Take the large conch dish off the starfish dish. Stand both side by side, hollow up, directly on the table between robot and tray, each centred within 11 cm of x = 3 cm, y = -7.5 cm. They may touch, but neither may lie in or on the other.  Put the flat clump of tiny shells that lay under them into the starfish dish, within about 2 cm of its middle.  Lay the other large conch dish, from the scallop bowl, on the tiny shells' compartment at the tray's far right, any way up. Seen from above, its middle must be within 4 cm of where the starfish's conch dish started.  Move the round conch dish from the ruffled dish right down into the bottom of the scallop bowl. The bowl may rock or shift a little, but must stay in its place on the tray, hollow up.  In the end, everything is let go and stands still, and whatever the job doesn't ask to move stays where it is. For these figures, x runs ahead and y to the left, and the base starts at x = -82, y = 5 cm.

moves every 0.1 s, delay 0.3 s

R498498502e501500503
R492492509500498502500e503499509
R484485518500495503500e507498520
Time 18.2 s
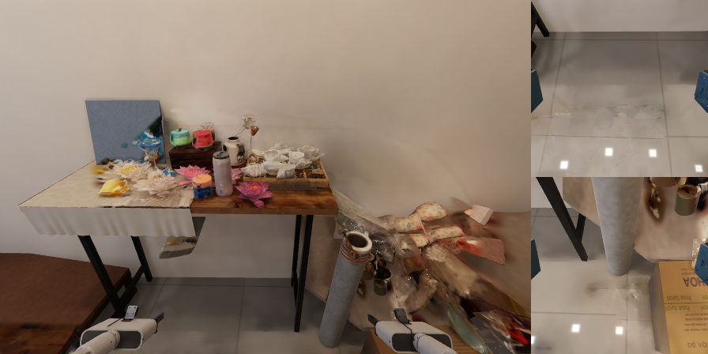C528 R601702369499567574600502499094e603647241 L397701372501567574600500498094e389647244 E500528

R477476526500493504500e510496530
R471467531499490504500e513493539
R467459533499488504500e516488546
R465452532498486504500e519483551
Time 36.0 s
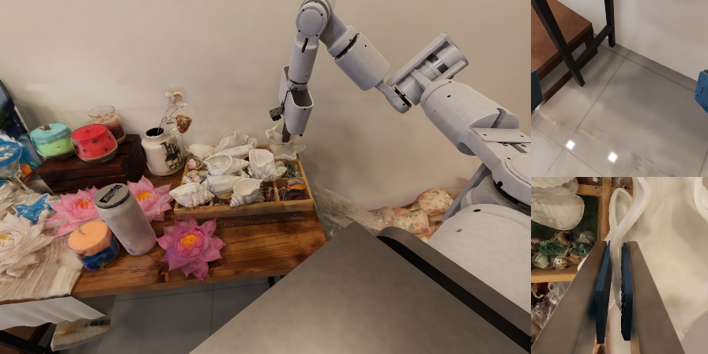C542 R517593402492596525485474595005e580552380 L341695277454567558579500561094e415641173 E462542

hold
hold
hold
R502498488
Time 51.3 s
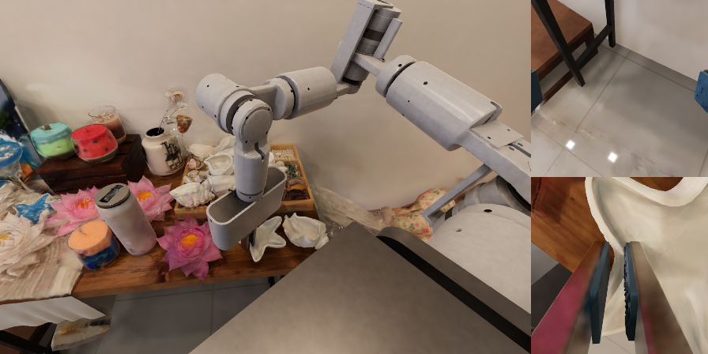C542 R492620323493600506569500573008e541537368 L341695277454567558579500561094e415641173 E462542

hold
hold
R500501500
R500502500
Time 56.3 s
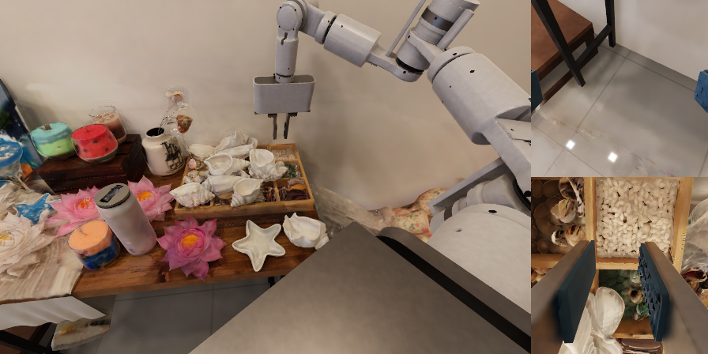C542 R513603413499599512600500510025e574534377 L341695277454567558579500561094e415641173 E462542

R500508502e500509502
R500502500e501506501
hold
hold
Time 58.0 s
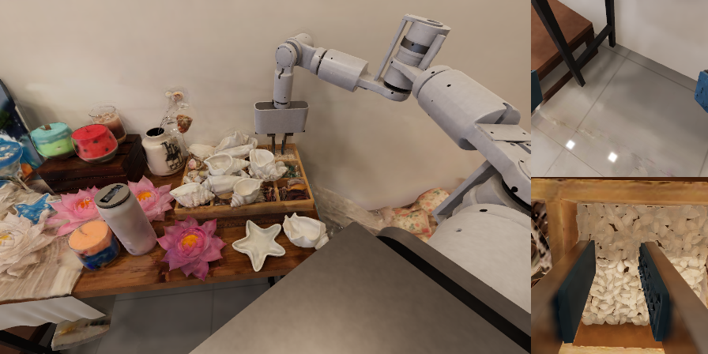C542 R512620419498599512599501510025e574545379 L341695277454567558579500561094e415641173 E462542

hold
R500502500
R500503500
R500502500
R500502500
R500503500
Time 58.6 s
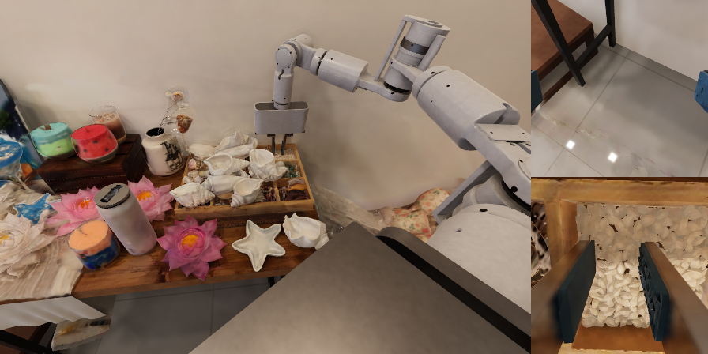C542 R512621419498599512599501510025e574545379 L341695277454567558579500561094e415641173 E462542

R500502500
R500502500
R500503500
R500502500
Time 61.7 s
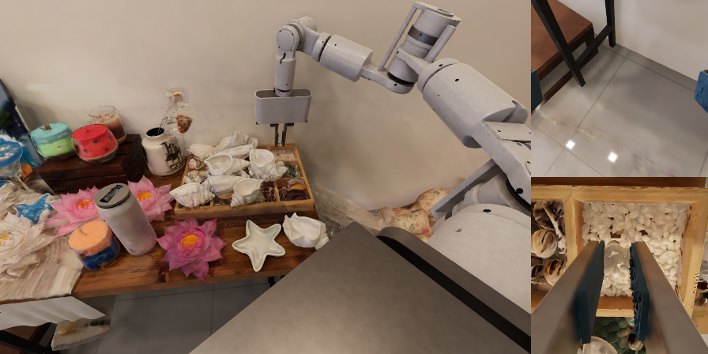C542 R513611418499599512599500510014e574540378 L341695277454567558579500561094e415641173 E462542

hold
R504490494
R508480487
R510471472
R511467459
R506477447
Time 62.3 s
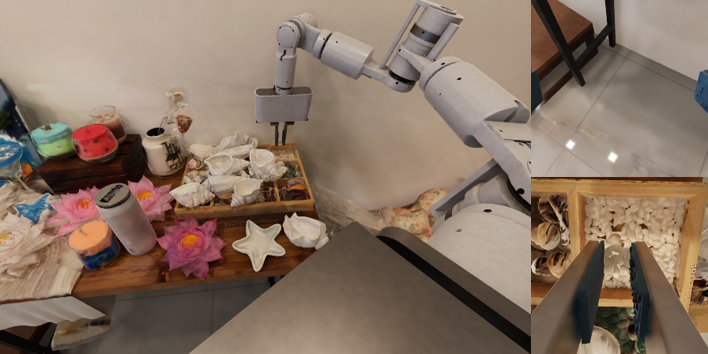C542 R514607415499599512599500510014e576538378 L341695277454567558579500561094e415641173 E462542

R501488440
R498494437
R496496437500498500500
R491498437499495499500
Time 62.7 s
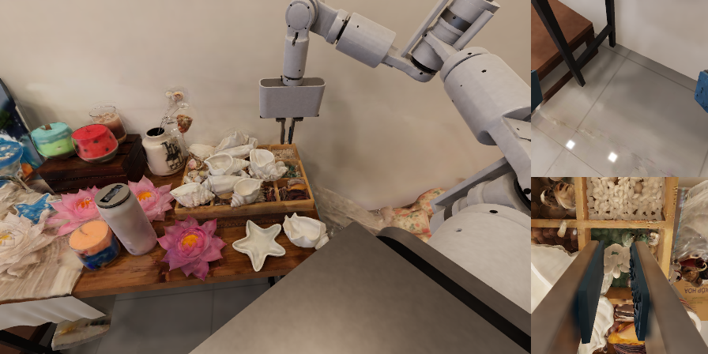C542 R516596393498599512600501509014e581532376 L341695277455567558579500561094e415641173 E462542

R486500437499493498500e472497499
R480504439499492498500e461499498
R477507441498491497500
R475510442497490497500
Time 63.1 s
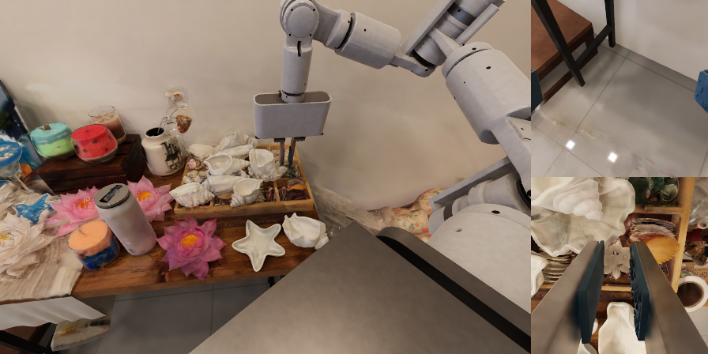C542 R513595367499599511599500514014e576530375 L341695277455567558579500561094e415641173 E462542

R473511443497489497500
R477519453498491497500
R482527462499493498500
R489532476499496499500
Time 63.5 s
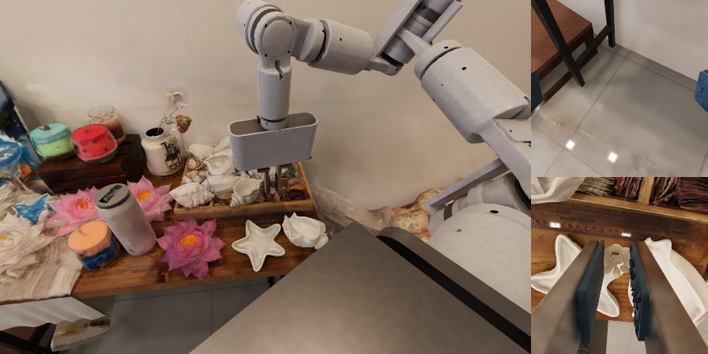C542 R503599342502600508596496528014e558530373 L341695277454567558579500561094e415641173 E462542

R495535487
R498528494
R499519496
R499509499
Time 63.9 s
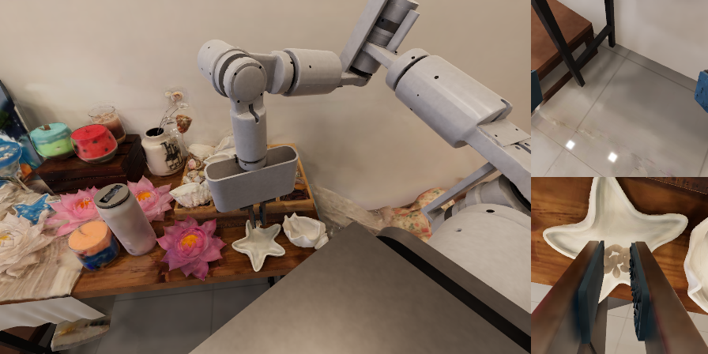C542 R497612331503600506594495533014e546534370 L341695277454567558579500561094e415641173 E462542

R500502500
hold
hold
R501505499
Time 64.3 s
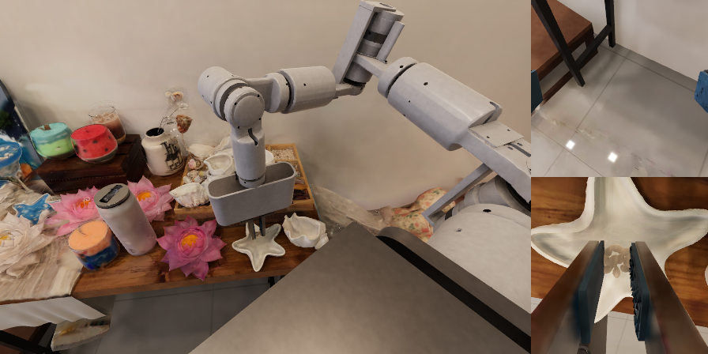C542 R497616330503600506594495533014e544538370 L341695277454567558579500561094e415641173 E462542

R502511499
R502514498
R502514498
R502510499
R501506500
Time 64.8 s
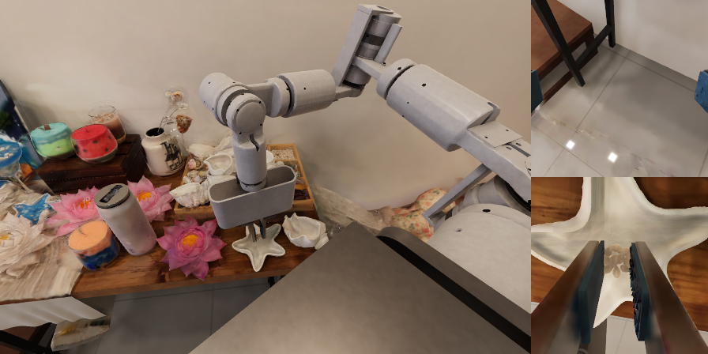C542 R497620330503600506594495533014e544540371 L341695277454567558579500561094e415641173 E462542

R501504500
R501504499
R500502499500500500514e500494499
R500501500500500500510e500493498
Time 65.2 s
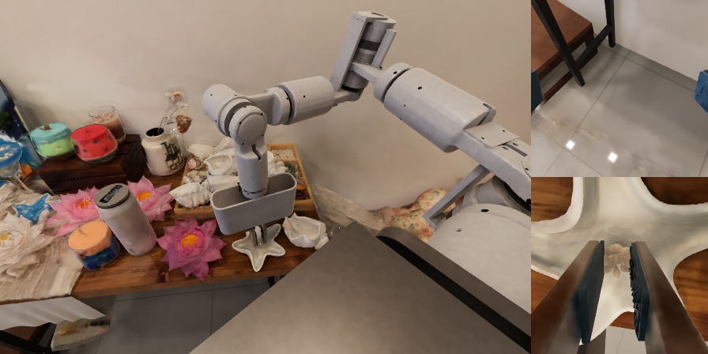C542 R498623330503600506594495534014e544541371 L341695277454567558579500561094e415641173 E462542

hold
hold
hold
hold
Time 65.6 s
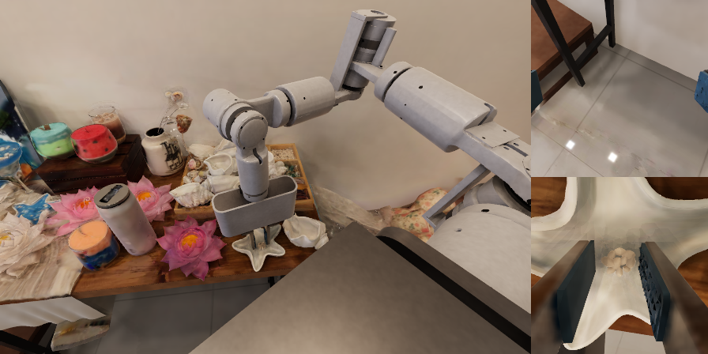C542 R498624329503600506594495533024e544540371 L341695277454567558579500561094e415641173 E462542

R500489499
R499477498
R498467505502499501500
R499462513504499503500
R498454524507500505500
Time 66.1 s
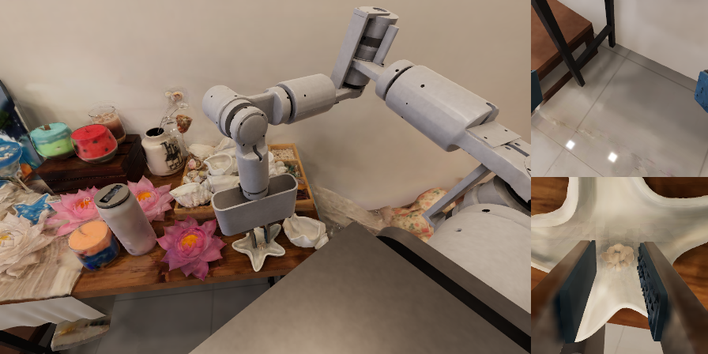C542 R498620329503600506594495534024e545537370 L341695277454567558579500561094e415641173 E462542

R497448532508500506500
R496455543509503504500
R495463551510507503500
R493476557509512501507
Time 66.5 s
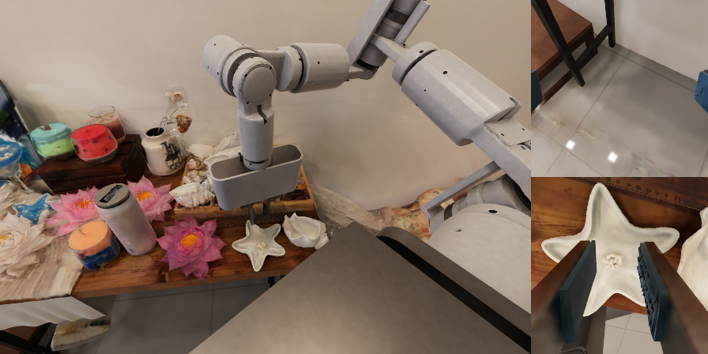C542 R497601338497599515594498535024e550527369 L341695277454567558579500561094e415641173 E462542

R492486561508515499507
R492491562508516498508
R492493561508516498505
R492493561508516498507
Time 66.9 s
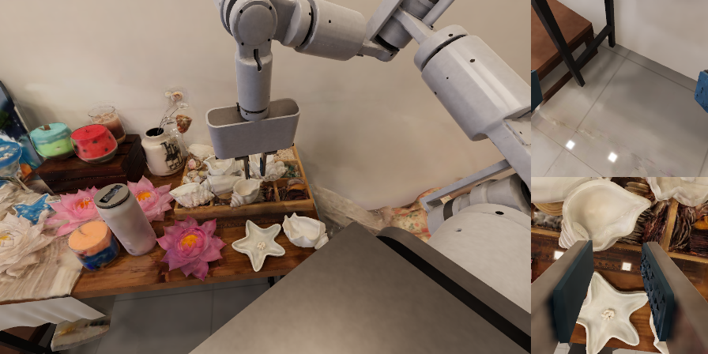C542 R494589362499596528598496519031e554521368 L341695277454567558579500561094e415641173 E462542

R492493562508516498505
R488497558507514499505
R484500553506512499500
R480506539504508499500
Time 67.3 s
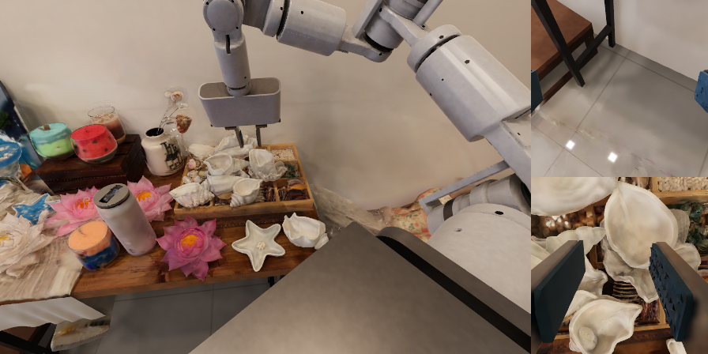C542 R490586388509592538600492495040e548521365 L341695277454567558579500561094e415641173 E462542

R478511526502503499500
R482510515
R487507509
R493504504
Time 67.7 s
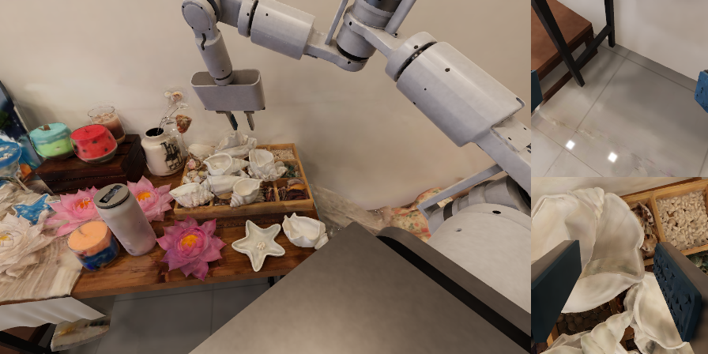C542 R483588406515590542598491483043e537524361 L341695277454567558579500561094e415641173 E462542

R498501501
hold
hold
hold
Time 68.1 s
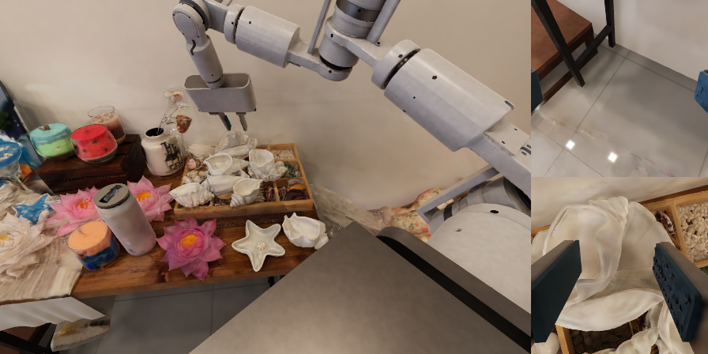C542 R479590408515589542598491483043e532526358 L341695277454567558579500561094e415641173 E462542

R498508502500502501500
R497516505500504502500
R498518506500503501500
R500517506501502501500
R501516506
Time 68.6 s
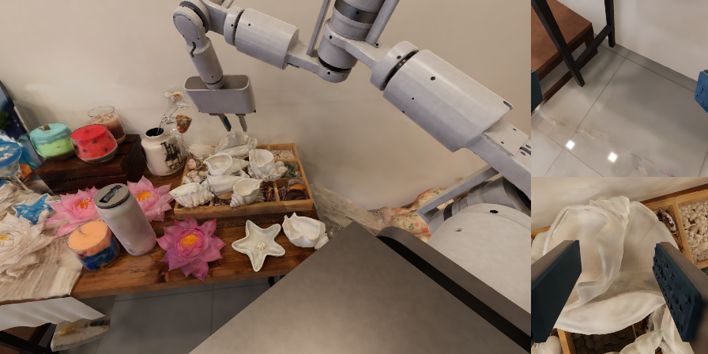C542 R479593409515590542598493480043e531528359 L341695277454567558579500561094e415641173 E462542

R503515506
R503511505
R502508504
R501505503
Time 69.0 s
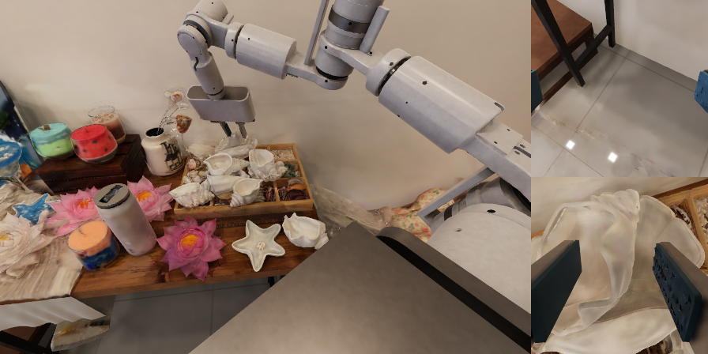C542 R479599411515589542597494478043e531531360 L341695277454567558579500561094e415641173 E462542

R501504502
R500502501500500500460
R500501501500500500460
R500500500500500500468
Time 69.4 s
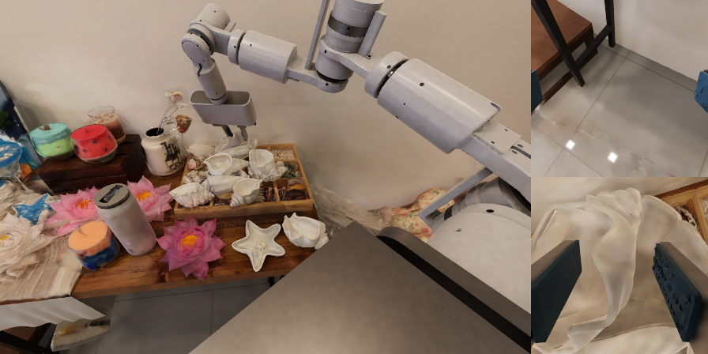C542 R479602413515589542597494478043e532533361 L341695277454567558579500561094e415641173 E462542

R500500500500500500481
R500500500500500500494
R500500500500500500495
R500500500500500500495
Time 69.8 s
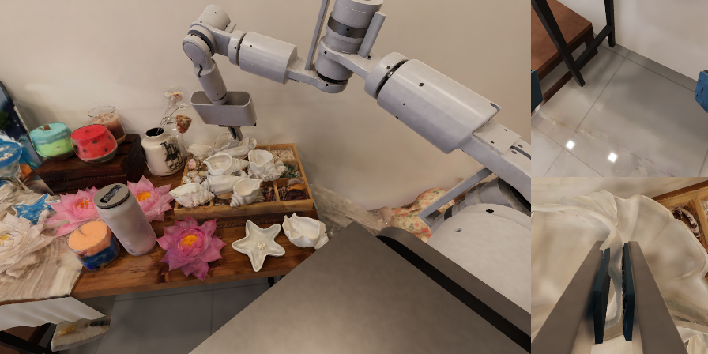C542 R479602413515589542598494479006e532533361 L341695277454567558579500561094e415641173 E462542

R502490500
R504479501
R508471500
R510466500
R510467500
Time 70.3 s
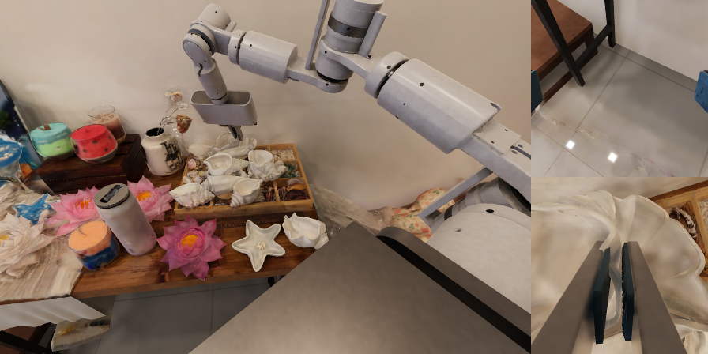C542 R480599413516589542598493479006e533531361 L341695277454567558579500561094e415641173 E462542

R510470500
R508478500
R505484500
R502493500
